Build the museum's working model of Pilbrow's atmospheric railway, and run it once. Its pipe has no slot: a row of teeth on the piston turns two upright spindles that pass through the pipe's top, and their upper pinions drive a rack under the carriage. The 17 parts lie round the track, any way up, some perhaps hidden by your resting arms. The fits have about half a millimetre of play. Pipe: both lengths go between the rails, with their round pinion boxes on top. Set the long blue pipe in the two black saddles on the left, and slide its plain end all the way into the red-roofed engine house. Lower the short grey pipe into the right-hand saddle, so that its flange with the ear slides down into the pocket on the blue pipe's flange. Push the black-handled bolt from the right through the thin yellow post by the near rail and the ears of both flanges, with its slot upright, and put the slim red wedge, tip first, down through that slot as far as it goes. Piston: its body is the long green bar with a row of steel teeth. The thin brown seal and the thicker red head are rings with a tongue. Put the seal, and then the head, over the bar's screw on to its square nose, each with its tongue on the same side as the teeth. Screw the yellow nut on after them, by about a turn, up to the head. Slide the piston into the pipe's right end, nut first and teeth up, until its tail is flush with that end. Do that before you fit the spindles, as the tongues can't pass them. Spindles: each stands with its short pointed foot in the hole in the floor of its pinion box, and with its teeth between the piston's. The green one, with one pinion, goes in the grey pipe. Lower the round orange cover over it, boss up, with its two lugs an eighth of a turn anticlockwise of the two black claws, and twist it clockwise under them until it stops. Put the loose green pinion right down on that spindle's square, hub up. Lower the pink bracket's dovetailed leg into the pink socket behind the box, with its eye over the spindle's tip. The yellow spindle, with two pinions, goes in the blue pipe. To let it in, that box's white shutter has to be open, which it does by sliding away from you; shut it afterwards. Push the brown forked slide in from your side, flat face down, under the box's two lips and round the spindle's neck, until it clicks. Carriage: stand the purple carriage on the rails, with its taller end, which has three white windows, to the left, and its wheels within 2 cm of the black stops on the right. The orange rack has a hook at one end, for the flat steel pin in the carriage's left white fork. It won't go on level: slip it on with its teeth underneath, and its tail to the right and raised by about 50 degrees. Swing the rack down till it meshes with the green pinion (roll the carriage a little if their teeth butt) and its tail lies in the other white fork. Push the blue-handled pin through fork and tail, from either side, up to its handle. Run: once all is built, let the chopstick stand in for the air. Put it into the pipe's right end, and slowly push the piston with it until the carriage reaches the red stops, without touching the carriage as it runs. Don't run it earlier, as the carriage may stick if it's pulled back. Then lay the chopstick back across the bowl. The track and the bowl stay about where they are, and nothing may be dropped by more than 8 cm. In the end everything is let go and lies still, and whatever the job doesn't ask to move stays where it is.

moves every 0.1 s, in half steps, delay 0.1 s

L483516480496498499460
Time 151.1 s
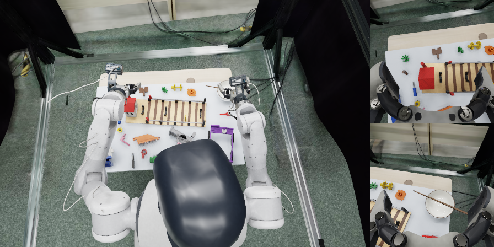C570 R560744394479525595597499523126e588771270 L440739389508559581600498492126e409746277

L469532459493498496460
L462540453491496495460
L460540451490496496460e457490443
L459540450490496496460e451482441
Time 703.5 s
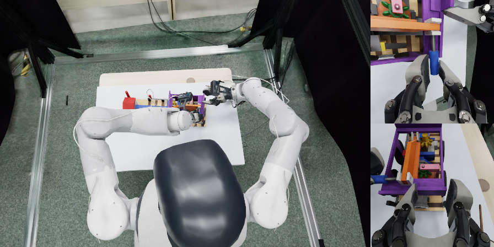C570 R528774384410543505506501600046e598699318 L524775360544580542588453497013e431683316

L490496520504496490490
L489496522504496490490
L487494523504496490490
L487494523502496491490
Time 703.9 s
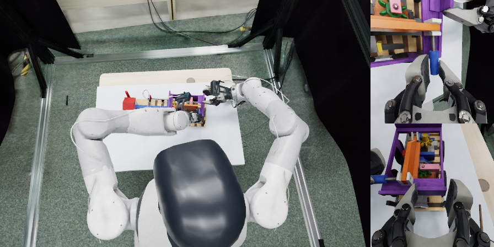C570 R528774384410543505506501600046e598699318 L524775360550576541584446497013e428684315

L486494525502496491490
L486494528504496490490
L486494528504496490490
L485496529504494490490
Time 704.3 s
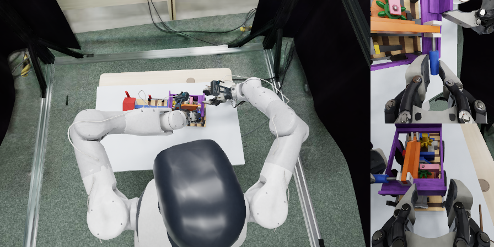C570 R528774384410543505506501600046e598699318 L524775360555573540580441497013e425686315

L486496528502496491490
L486496528502496491490
L486496528504494496490
L485496529506494500490
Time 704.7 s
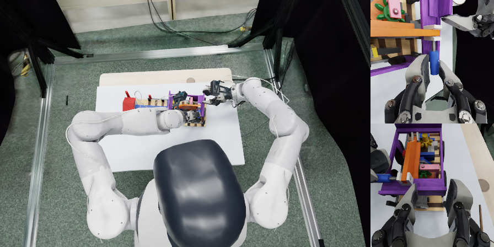C570 R528774384410543505506501600046e598699318 L524774361561569539576435498013e423688314

L486496531504494501490
L486496531504494501490
L486496531504494501490
L485496529504494501490
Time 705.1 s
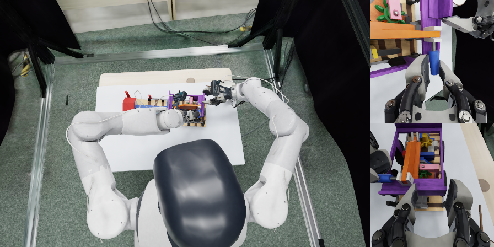C570 R528774384410543505506501600046e598699318 L524775362561569539575434498013e423688314

L485496529504494501490
L486496531506494502490
L500500500500500500490
L500500500
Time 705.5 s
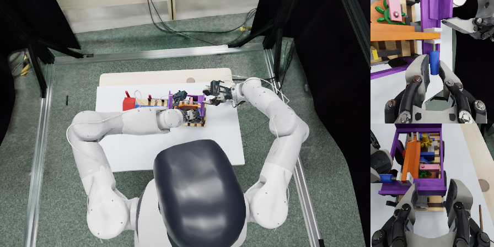C570 R528774384410543505506501600046e598699318 L524775362561569539575434498013e423688314

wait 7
L498500506500500503490
L498500509
L497500513502500504490
L495500514
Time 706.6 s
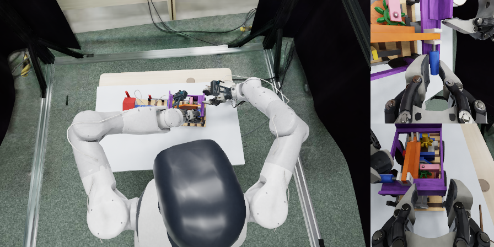C570 R528774384410543505506501600046e598699318 L524775362561569538576435498013e423688314

L495498517503498505490
L494498519503496505490
L493496520503496505490
L491496522504496504490
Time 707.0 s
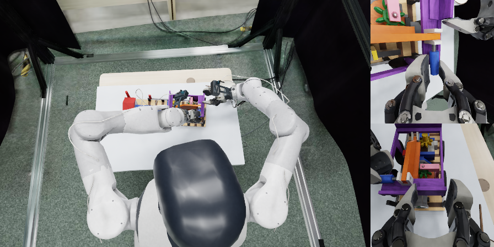C570 R528774384410543505506501600046e598699318 L525775362559571537577437498013e425687314

L490496523504496504490
L490496523504496504490
L489496522504496504490
L487496523504496504490
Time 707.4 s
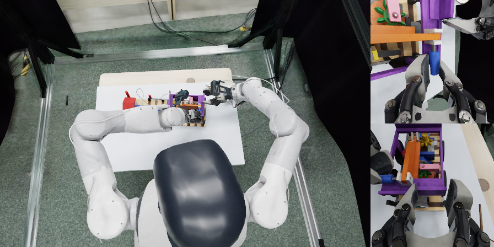C570 R528774384410543505506501600046e598699318 L525775362558572537578438498013e425687315

L487496523504496504490
L487496526504496504490
L487496526504496504490
L487496526506496502490
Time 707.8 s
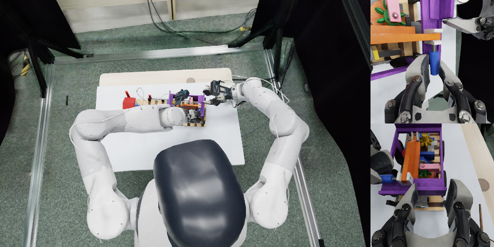C570 R528774384410543505506501600046e598699318 L525775362558573536579439497013e426687315

L487496526506494502490
R497498497 L487496526506494502490
R497498497 L487496526506494502490
R496498499 L487494526506494502490
R496498499 L487494526504494501490
R496498499 L500500500500500500490
R496498499
R496498499
R496498499
R496498499
R496498499
R496498499
R496498499
R496498499
R496498499
R496498499
R496498499
R496498499 L496498502
R496498499 L493496507501500499490
L491496510
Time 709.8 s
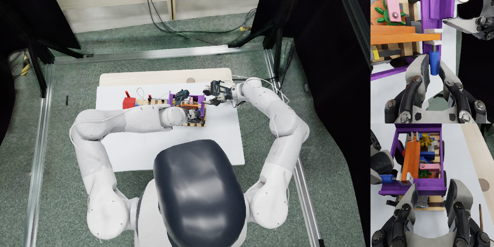C570 R528774384410543505506501600046e598699318 L525775362558573536579439497013e426687315

L491496513500498497490
L490494518
L487494521503498497490
L486494525
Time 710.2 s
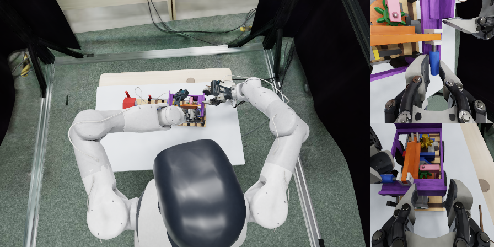C570 R528773384410542505506501600046e598699318 L524775362560572534578437497013e425687314

L485494526
L486494528504496498490
L486494528504494498490
L486494531504494498490
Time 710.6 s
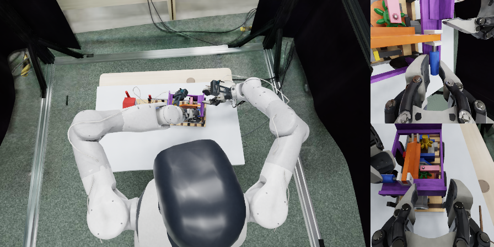C570 R527773384409542505506501600046e598699318 L524775363562571533576435497013e424687314

L486494531504494498490
L486494531504494498490
L486494531504494498490
L486494531505494497490
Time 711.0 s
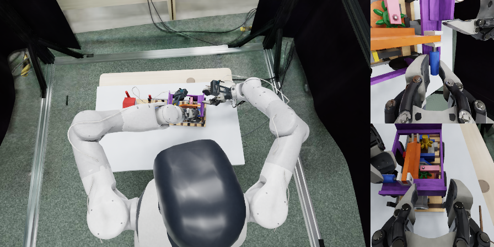C570 R527773384409542505506501600046e598699318 L524775363563570533575434497013e423688314

L486494531507494498490
R503504500 L486496528506494500490
R506504500 L489496525
R506506500 L490496526
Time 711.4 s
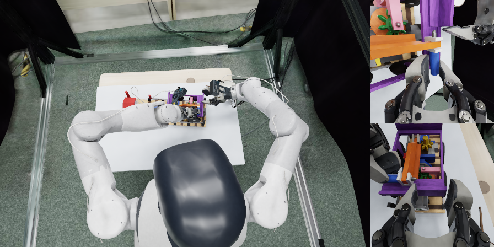C570 R527773384409542505506501600046e598699318 L524774365564569534574433497013e423688314

R506506500 L490496526
R504504498 L489496528503494500490
R503504500 L489496528503494500490
R503504500 L487496526504494501490
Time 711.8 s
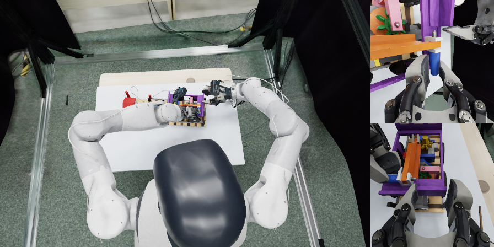C570 R527773384409542505506501600046e598699318 L524775365565569533573432498013e423688314

R503504500 L487496526504494501490
R503504500 L486496528504494501490
R503504500 L488496529506494502490
R501504499 L500500500500500500490
R501504499
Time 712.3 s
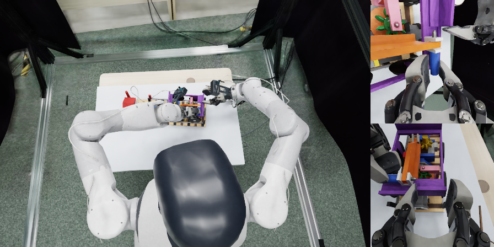C570 R527773384409542505506501600046e598699318 L524775365565569532573432498014e423689314

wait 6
R501504499
R501504499
R503504500
R503504500
R503504500500500500514 L500502500500500500514
R503506500500500500509 L501502499500500500511
R503506503501500499507 L501502499500500500509
R502500507 L504504493
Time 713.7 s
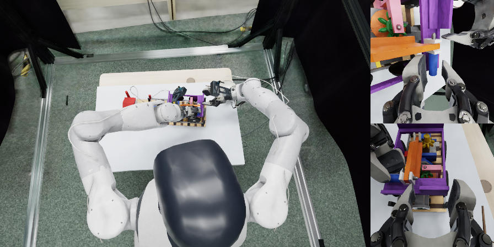C570 R527774383409542504505502600055e598700318 L524774366565568534573432498023e423689314

R503498508 L504504493
R503498508 L504504493
R503498508 L504504493
R503498508 L501502496
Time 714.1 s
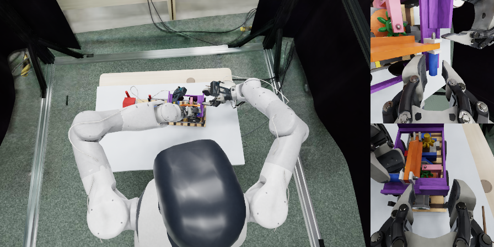C570 R527774383409542504505502600055e598700318 L524775366565569533573432498023e423689314

R503498508
R503498505
hold
hold
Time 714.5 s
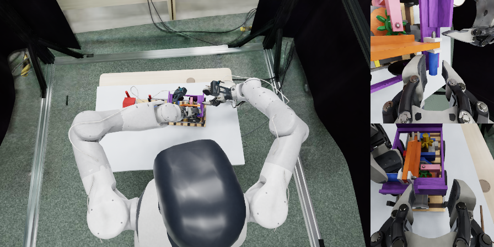C570 R527774384409542505506501600055e598699318 L524775365565569533573432498023e423689314

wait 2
R521492500 L491486484
R542482497 L480470469
R563484505501504493500 L487480467511502502500
R570492509503506484500 L501498469520504504500
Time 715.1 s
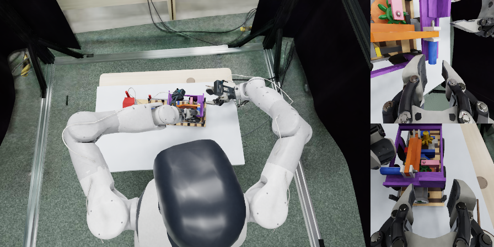C570 R533772384410544505506500600055e600698317 L522772361565568534573432497023e420687313

R563496510503506484500 L506510466517506505500
R563500513506508484500e505466491 L508512473519506506500
R569506513507508480500e502464491 L511516475522506509500
R570508514506508478500 L514520472520506507500
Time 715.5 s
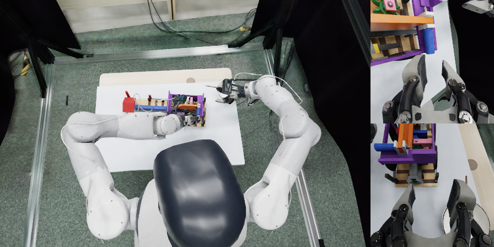C570 R547772387416554512511495599055e604692314 L523773356564565542575436484023e420687313

R569508516506508478500 L513524474520506507500e512526508
R570512517506508478500 L513526477522506509500e515530508
R569510516506508478500 L516522476519504506500
R572510518506508478500 L515522474519504509500
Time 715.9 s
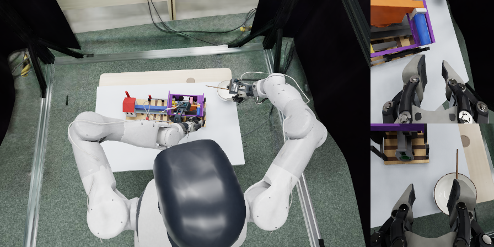C570 R561774390427566518515489598055e605688313 L525777352562561550578444471023e423691314

R572510518506508478500e493482499 L514524475520504510500
R571512520506508478500e490484502 L516524476519506509500
R569512519506506478500 L514526478520504510500
R568514520507508477500 L514524478522504511500
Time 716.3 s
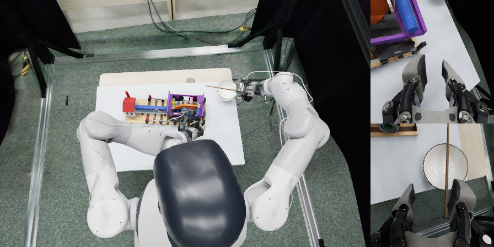C570 R575777393439575525517482597055e605685312 L528781348560556557580455461023e429695316

R563514519506508478500 L514524478519504509500
R536506511502504489500 L508516488512502505500e513526501
R529510510502502491500 L506516487512502508500
R529516510501502490500 L509514490515500508500
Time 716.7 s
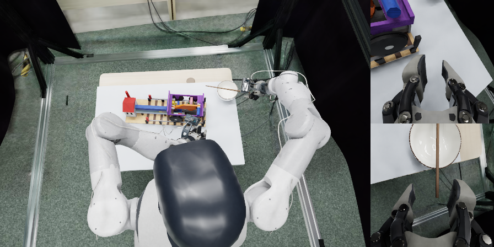C570 R585779396450581530519477595055e605685312 L530785345558552563582465454024e435700317

R529518510501504490500 L512516484515502508500
R522514509502502491500 L508516488512502508500
R514510505 L507510493506502505500
R506512502 L503504500
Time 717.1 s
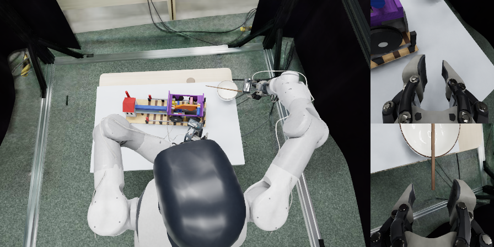C570 R590781398455584531519474595055e605686313 L532788342556549567583474450024e439704317

R499514504e485506511
R495516503e484508512
R497516503
R497516503
